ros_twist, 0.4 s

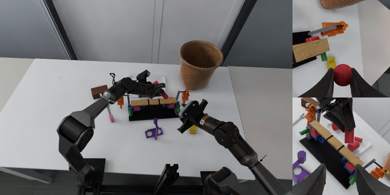R 241 -117 289, 67 51 -54, 72 -62 30, 40. L 359 -31 245, 32 -74 -60, -12 -66 75, 23. Camera -141 24 937, 56 2 -83, 6 -100 2

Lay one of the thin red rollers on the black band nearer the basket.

right_twist: {linear: {x: 0.000, y: 0.005, z: 0.001}, angular: {x: 0.00, y: 0.00, z: 0.02}}
right_gripper: {position: 0.039}
left_twist: {linear: {x: -0.057, y: -0.020, z: 0.037}, angular: {x: -0.25, y: 0.12, z: -0.04}}
left_gripper: {position: 0.000}
